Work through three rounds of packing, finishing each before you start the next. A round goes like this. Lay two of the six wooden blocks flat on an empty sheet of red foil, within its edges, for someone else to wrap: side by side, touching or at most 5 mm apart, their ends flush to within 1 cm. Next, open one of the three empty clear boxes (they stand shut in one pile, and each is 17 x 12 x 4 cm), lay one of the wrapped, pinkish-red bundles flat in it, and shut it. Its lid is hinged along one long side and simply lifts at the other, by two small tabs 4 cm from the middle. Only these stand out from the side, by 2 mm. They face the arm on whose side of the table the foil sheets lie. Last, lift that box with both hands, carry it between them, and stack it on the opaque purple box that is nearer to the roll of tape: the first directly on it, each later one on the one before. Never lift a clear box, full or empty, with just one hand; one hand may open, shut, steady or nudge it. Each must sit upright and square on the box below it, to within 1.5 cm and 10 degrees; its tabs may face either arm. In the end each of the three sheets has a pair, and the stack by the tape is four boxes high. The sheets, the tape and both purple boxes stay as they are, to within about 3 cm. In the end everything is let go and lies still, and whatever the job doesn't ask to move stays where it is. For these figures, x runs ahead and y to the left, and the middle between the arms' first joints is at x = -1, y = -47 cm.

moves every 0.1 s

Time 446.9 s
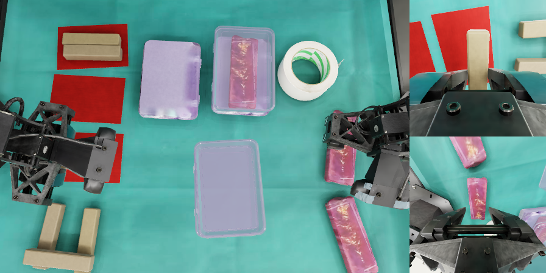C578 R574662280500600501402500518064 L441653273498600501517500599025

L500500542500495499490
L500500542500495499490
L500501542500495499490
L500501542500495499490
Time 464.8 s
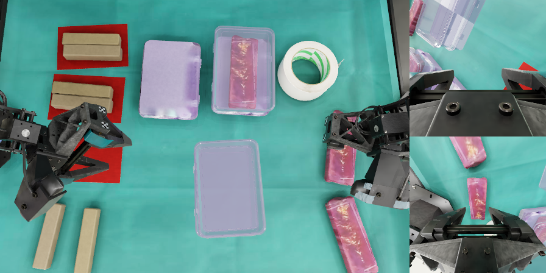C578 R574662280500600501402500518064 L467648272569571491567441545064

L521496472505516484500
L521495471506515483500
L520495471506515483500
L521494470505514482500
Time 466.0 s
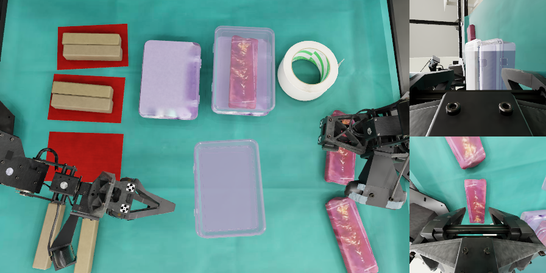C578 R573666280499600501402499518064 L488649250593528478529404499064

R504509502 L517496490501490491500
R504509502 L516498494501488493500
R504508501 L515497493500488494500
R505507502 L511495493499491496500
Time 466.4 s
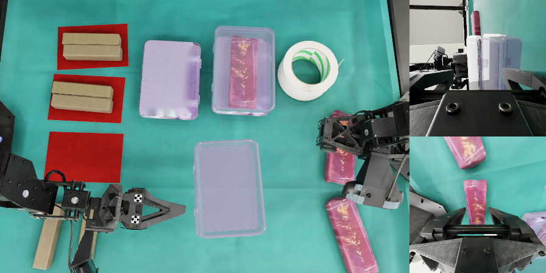C578 R573668280499600501402498518064 L493651250597524492524403498064

R505507502 L510494494498492496500
R504506501 L509495494498493496500
R503506501 L510495493499493495500
R503507501 L510495492499493495500
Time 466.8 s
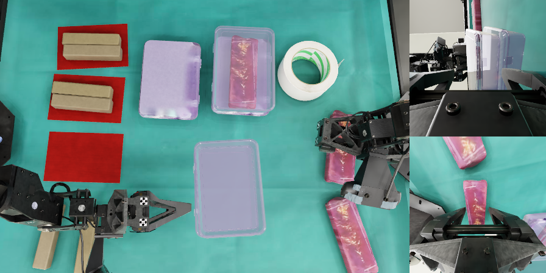C578 R572670280499600501402498518064 L496653251598522503522402499064

R504507501 L509494492499494496500
R504505501 L506493492498496497500
R505503502 L503491491497499497500
R505503502 L502491491497501497500
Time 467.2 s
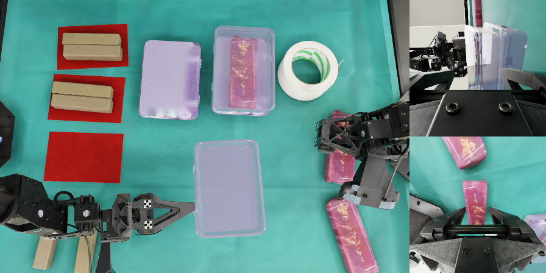C578 R572671280499600501402498518064 L497653251597521508521402499064

R505503502 L502491490497501497500
R504502501 L502491491497501497500
R504502501 L501493492498501498500
R502501501 L502494496
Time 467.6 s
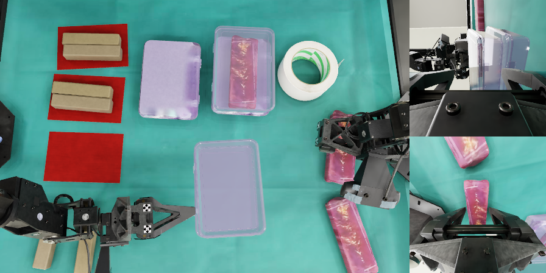C578 R573671280499600501402499518064 L497652249598520507520402500064

L501495497
L501496499
L500497500
L501497500
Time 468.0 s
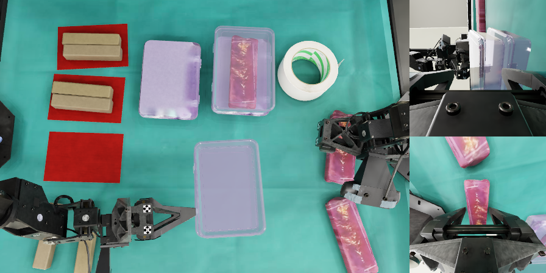C578 R574671280500600501402499518064 L497652249598519507519402500064

L500498499
L500498500
hold
hold
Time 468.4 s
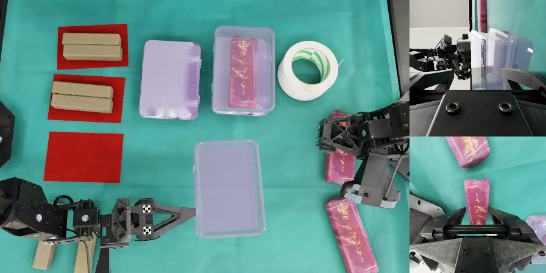C578 R574671280500600501402500518064 L497651249598519507519402501064

hold
L500502501
R500500500500500500476 L505501501
R500500500500500500476 L511499500
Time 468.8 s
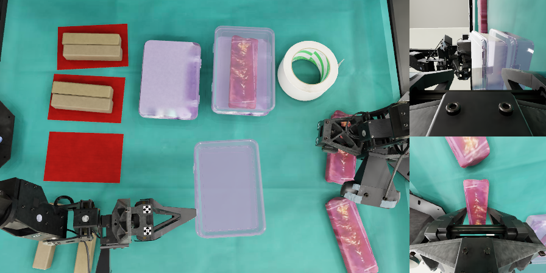C578 R574671280500600501402499518054 L498651248598518506518402501064

R500500500500500500485 L513498500
R500500500500500500488 L513499504
R500500500500500500488 L509498504
R500500500500500500488 L505496504
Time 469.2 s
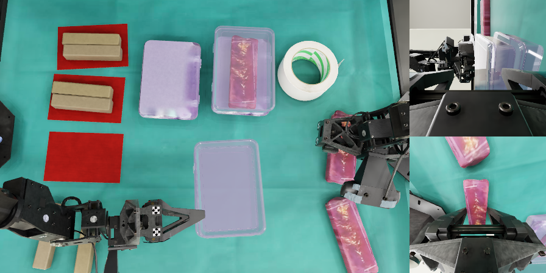C578 R574671280500600501402499518053 L501650248598519506519402502064

R500488500 L504492503501499499500
R500477500 L504488503
R498464499 L505488503
R496457499 L506487504501499498500
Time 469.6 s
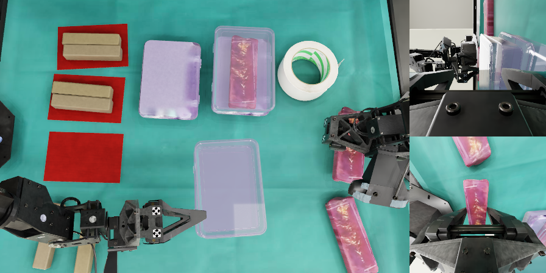C578 R575664281501600501402501518053 L502647248598518506518402501064

R496461499 L505491504
R497460499 L507489505
R497458499 L508486503501500498500
R498461499 L508486504
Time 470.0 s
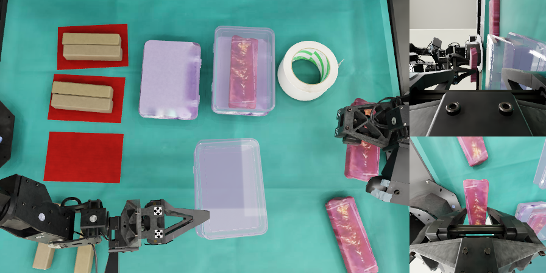C578 R576651281501600501402501518053 L503643248599516506516401501064

R498464499 L511480504501499494500
R497466499 L515473505501499490500
R496476499 L522467505501499489500
R496486498 L527464505501499490500
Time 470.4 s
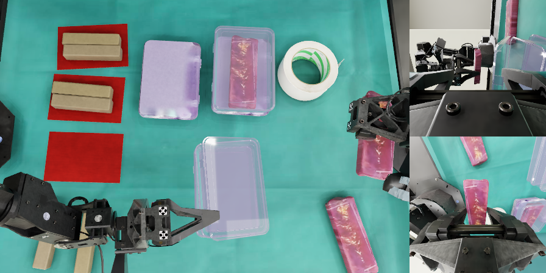C578 R576643281501600502402501518053 L508635248600507506507400501064

R495492499 L525467505502499491500
R494493498 L530471506501499494500
R494494498 L534474506501500497500
R495494499 L534479506
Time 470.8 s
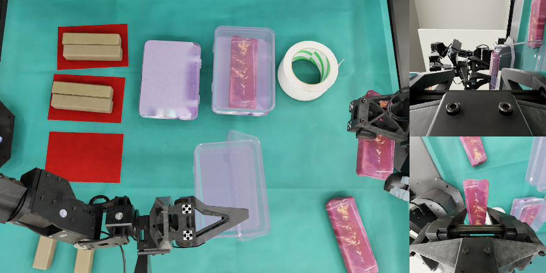C578 R576642281501600501402500518053 L518625249600500506500400501064

R497496499 L538487507
R498498499 L541494505
L540500505
L539505507
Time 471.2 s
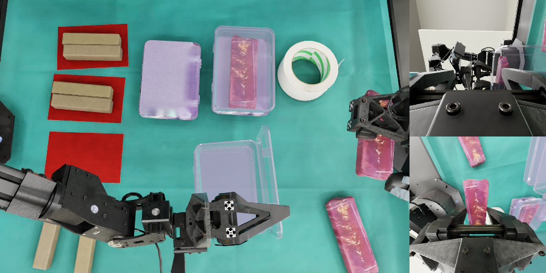C578 R575642281500600501402500518053 L530621249600499506499400502064

L539508505
L514509504498499501500
L489507504495498500500
L470507501491499501500
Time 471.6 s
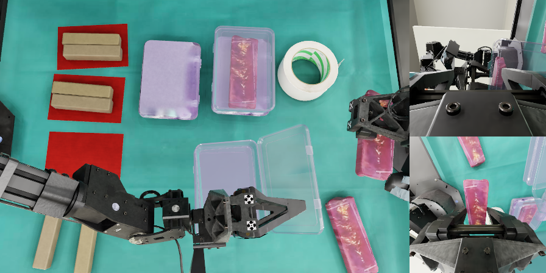C578 R575641281500600501402500518053 L533624251600501507500400506064

L460502498489499500500
L458499495489500500500
L458500495489500500500
L458503498489500501500
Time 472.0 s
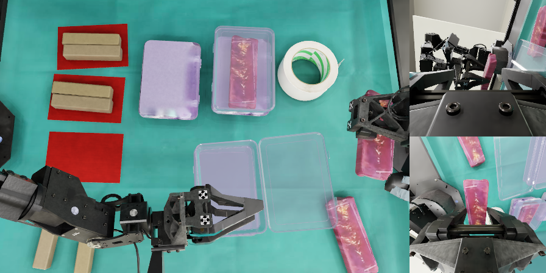C578 R575641281500600501402500518053 L519625250600502508501402520064

L458503498490499501500
L459503498490499500500
L463503498491500500500
L469504499493500501500
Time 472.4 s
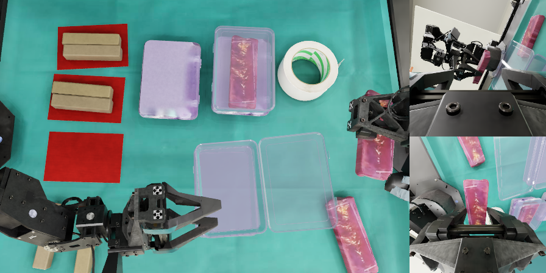C578 R575641281500600501402500518053 L506625249600503508501406533064

L474505500495500501500
L480504500496500501500
L484504500497500501500
L486504499497500501500
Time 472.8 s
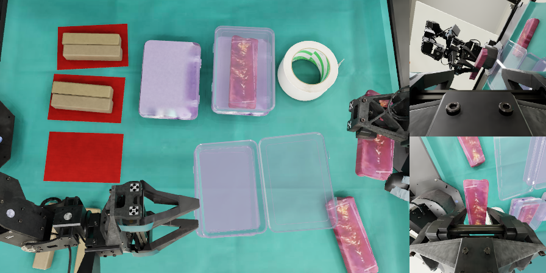C578 R575641281500600501402500518053 L500625249600504508501408538064

L488504499
L489504499498500501500
L490505500
L490504500498500501500
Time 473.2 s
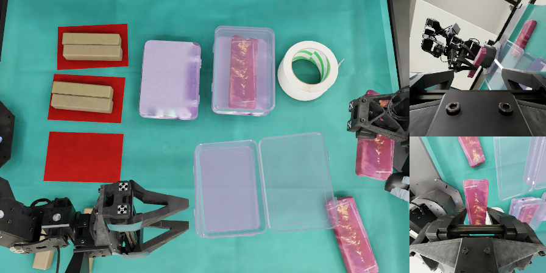C578 R575641281500600501402499518053 L496626248600505508501409541064

L490505500
L492504500
L496504501
L498504500
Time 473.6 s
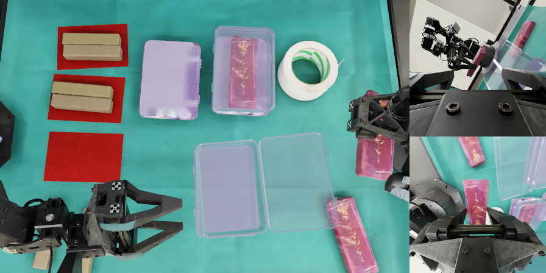C578 R575641281500600501402499518053 L494626248600505508501410543064

L498505501
L498504501
L498504501
L499504499
L499503500
L500502500
L500502500
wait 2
R486500495500497500490 L497506504493500500500
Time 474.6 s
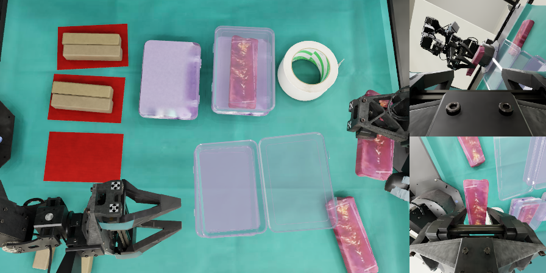C578 R574641280500600501402500517053 L494626248600506508502410544064

R472500490500494500490 L494512509486499501500
R476500491500495500490 L496510508490499501500
R474500491500495501490 L497509510491498501500
R468499489500495501490 L497509511490498501500
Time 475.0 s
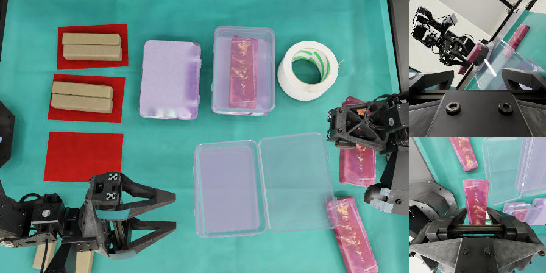C578 R566642277500600501401500512053 L492629250600507507502417556064

R461499486500494501490 L496512514488497502500
R472499490500495501490 L498509512491498502500
R471499490500495501490 L498509511491497501500
R467499489500495500490 L497510511489497502500
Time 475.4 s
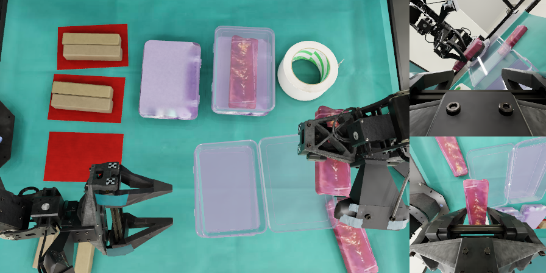C578 R554642274500600501400500506053 L490632252599510507503426567064

R460498486500495501490 L496512513488497502500
R472498490500496501490 L498509511492498502500
R471498489500496501490 L499510510492498502500
R467497489500496501490 L498512510490497502500
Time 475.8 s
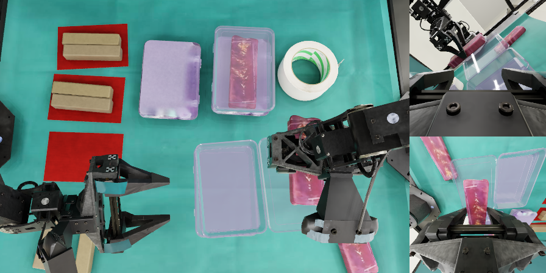C578 R543643270500600501400500501053 L489635254599512507502435576064

R461497486500496501490 L498514510488497503500
R472497490500497501490 L499511509492497502500
R472497490500497501490 L500511509492497502500
R467496489500496502490 L499514508490497503500
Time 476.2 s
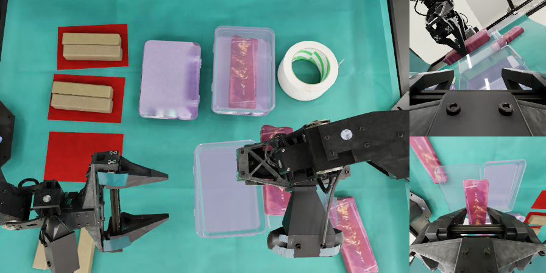C578 R532643266501600501400501498053 L488638255599515508502446584064

R462495487500496502490 L499516509488496504500
R473494490500497502490 L500512508492497503500
R473499490499498501490 L501514508491497503500
R468503489499497501490 L501517507488496504500
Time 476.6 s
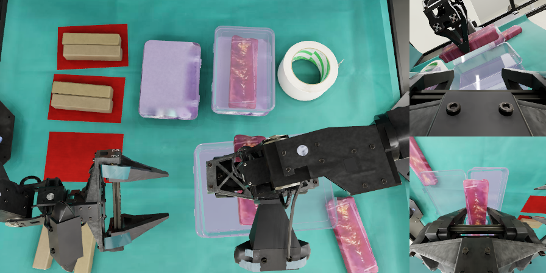C578 R521644262501600501400501495054 L488642256598519508501458591064

R470504490 L500517507489496504500
R482511493 L501519507487496505500
R492516497 L502521506485495506500
R496511498 L502517506489496505500
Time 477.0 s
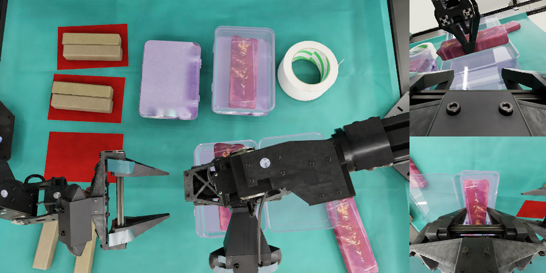C578 R514650260501600501400501493054 L488647257596526508499474597064

R500512500 L503515505490496504500
R502512500 L504513504489495503500
R503513500 L504514504489495503500
R503508500 L505509504492496502500
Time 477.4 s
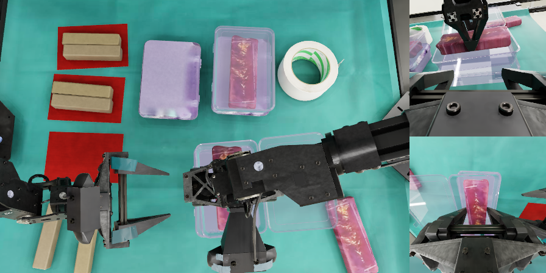C578 R514655260500600501400500493054 L488652257595531508496487599064

R503506500 L505507503494497502500
R503505500 L505506503495497502500
R503506501 L504506503495497501500
R502505500 L504506504494497501500
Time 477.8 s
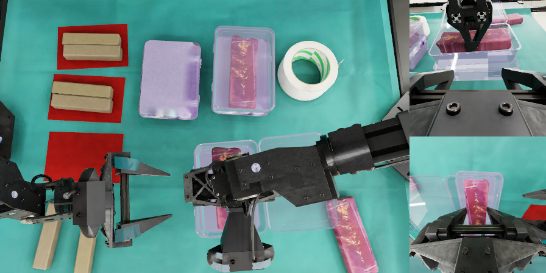C578 R514659260500600501400500493054 L488654257594534508494494600064

R503505500 L504507505494497501500
R503505500 L504507504495497502500
R503502500 L504505504497498501500
R503498501 L504502503
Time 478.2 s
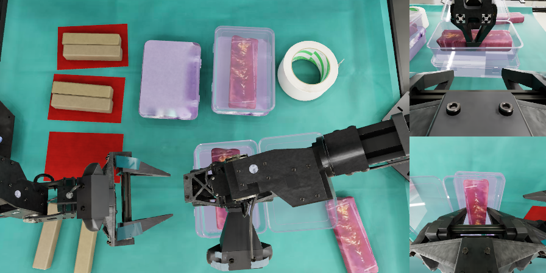C578 R514661260500600501400500493054 L488656257593536507492500600064

R503498500 L504501503
R503498501 L504499504
R504498500 L504499504
R504498501 L504499504
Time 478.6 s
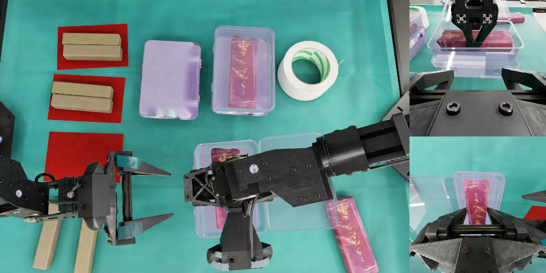C578 R514661260500600501400500493054 L489656257593535508492500600064

R503498500 L503500503
R503497500 L502500502
R502498501
R501498501
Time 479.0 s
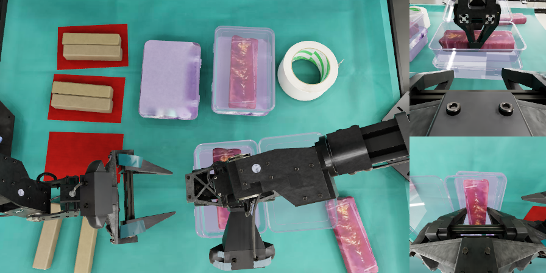C578 R515661260500600501400500493054 L489656258593535508491500600064

R500498500
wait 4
R499498500
hold
hold
hold
R498498500
hold
R499498500500500501514
R499498500500500501510
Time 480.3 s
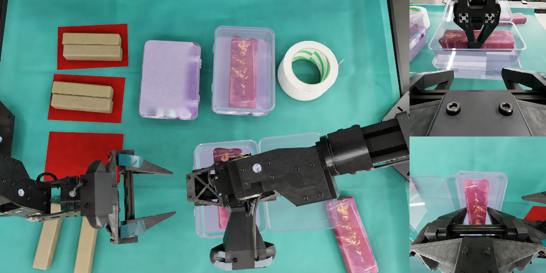C578 R515660260500600501400500493059 L489656258593535508491500600064

R499499500500500501508
hold
hold
hold
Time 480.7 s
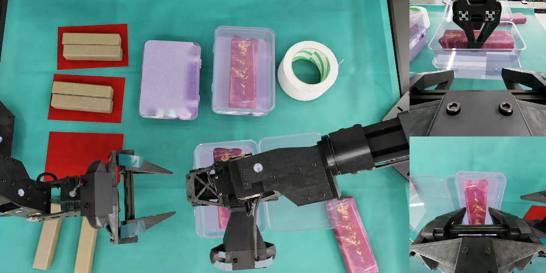C578 R515660260499600500400499493062 L489656258593535508491500600064

R501486500
R501470500
R505453500500500502500
R508445500500500505500
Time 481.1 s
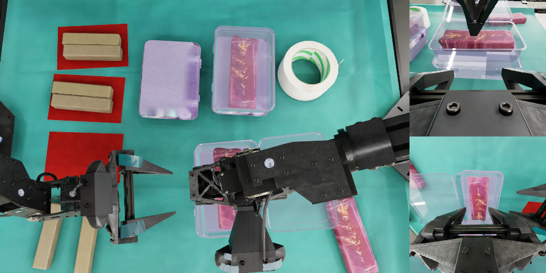C578 R517650261499600501400499493062 L489656258593535508491500600064

R519458501500500510500
R530476501500500513500
R538490502500500513500
R526497501500500508500
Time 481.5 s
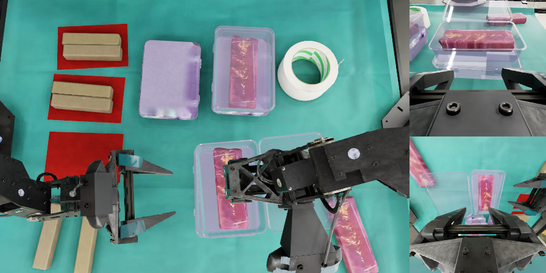C578 R526640261484599501402485492062 L489656258593535508491500600064

R526500502500501509500
R532501503499501510500
R537500502499500513500
R526501501499500509500
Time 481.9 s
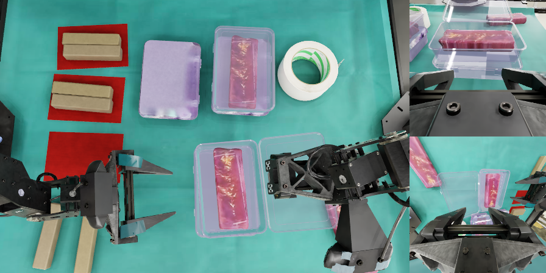C578 R537638262471596500405471493062 L489656258593535508491500600064

R528502502500500509500
R533503504499500510500
R538502503499499512500
R527504502499500508500
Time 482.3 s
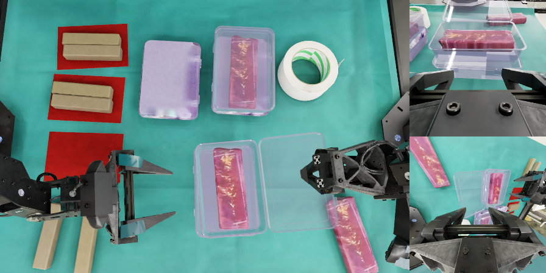C578 R549636263457590498410457493062 L489656258593535508491500600064

R522514501499500509500
R523525502499500512500
R514535500500499511500
R503542498501498508500
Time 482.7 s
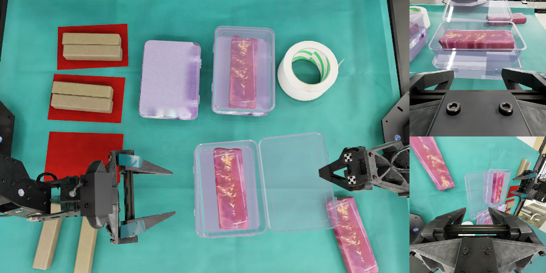C578 R555643264444583496417444496062 L489656258593535508491500600064

R489535498501498503500
R480524497502498501500
R479499499
R480478500
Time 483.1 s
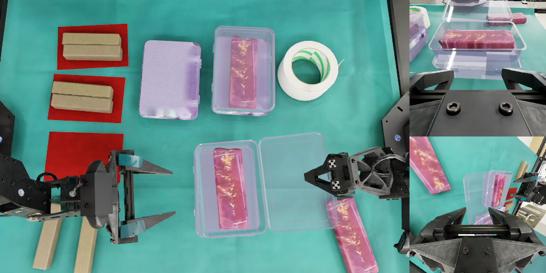C578 R551647263441581496419441492062 L489656258593535508491500600064

R478462498
R475456498
R468459497499502499500
R463462496
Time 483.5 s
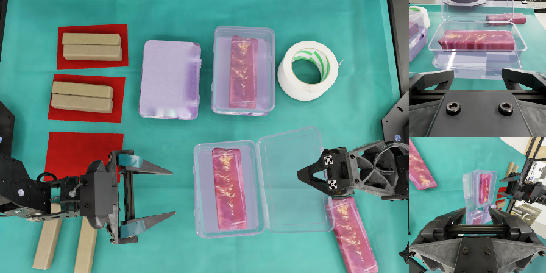C578 R543631262441581496420441491063 L489656258593535508491500600064

R458472497499502498500
R456481497499502498500
R463489497
R463495497
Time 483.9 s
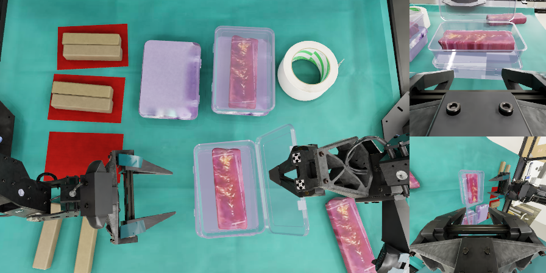C578 R530624261441581496419441493063 L489656258593535508491500600064

R464501496
R465502497
R470503499
R475503499
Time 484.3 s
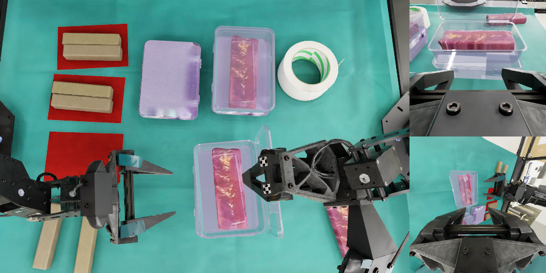C578 R522624260442581496419442493063 L489656258593535508491500600064

R478505499
R480505500
R482505499
R484505500
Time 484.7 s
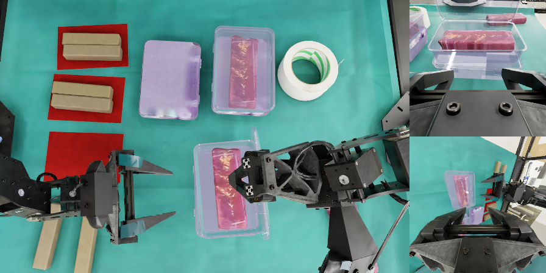C578 R517624260442581496419442493063 L489656258593535508491500600064

R484503499
R484504500
R485504500
R488504501
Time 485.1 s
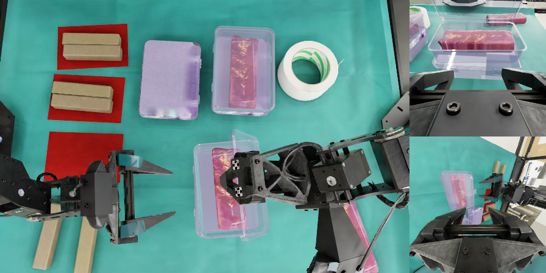C578 R515625260442582496419442493063 L489656258593535508491500600064

R491503500
R492503501
R493503501
R493503501
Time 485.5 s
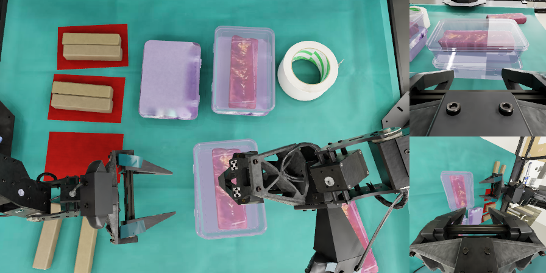C578 R514625260442582496419442493063 L489656258593535508491500600064

R493504502
R494502501
R497501501
hold
